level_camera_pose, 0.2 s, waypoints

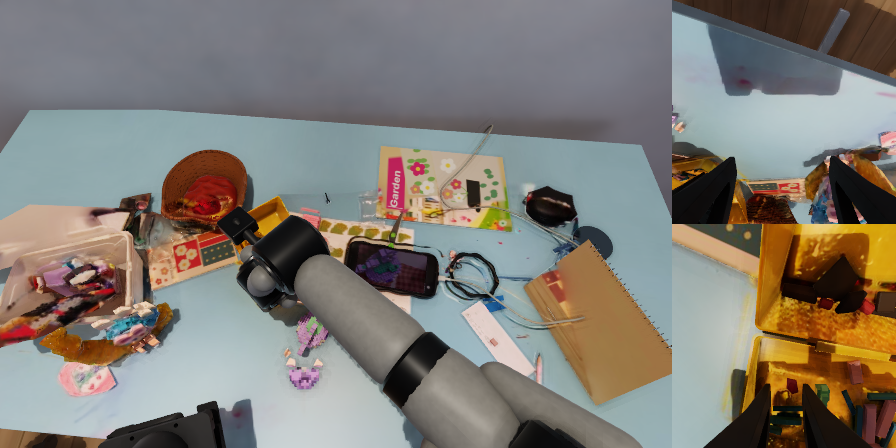R -96 577 222, -24 94 23, 70 0 71, 20. L -166 497 6, -9 94 33, -96 0 -27, 58. Camera 597, 1 87 49, 100 -1 0
R476644305476594523570500571020 L458624252491594533404500473058

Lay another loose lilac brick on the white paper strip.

R476640306475594525570500571021 L458624252491594534404501473059
